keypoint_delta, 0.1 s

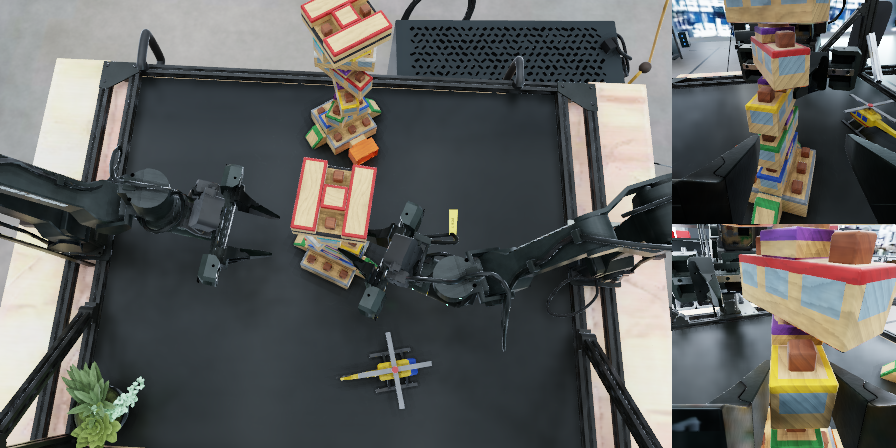R 19 815 207, -89 14 43, 44 0 90, 31. L -109 800 216, 97 18 -17, -18 1 -98, 56. Camera 959, 0 96 28, 100 0 0

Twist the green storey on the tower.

R500500500514500528487500472 L526515518487498475503498481
